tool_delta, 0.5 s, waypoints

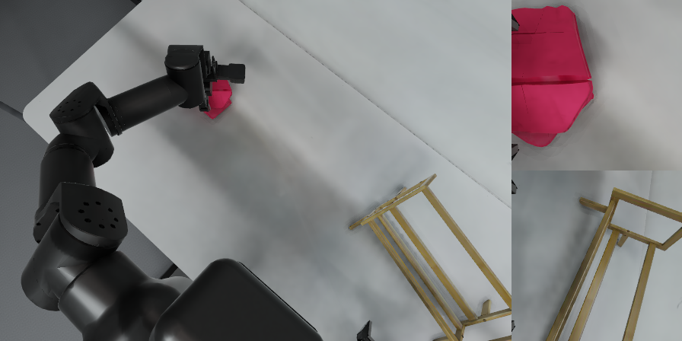R 332 908 -194, 34 60 73, 90 1 -43, 107. L -152 995 473, 2 100 7, -1 7 -100, 99. Camera 1052, 0 98 22, 100 0 0

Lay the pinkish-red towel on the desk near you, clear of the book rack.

L501500514500500500501
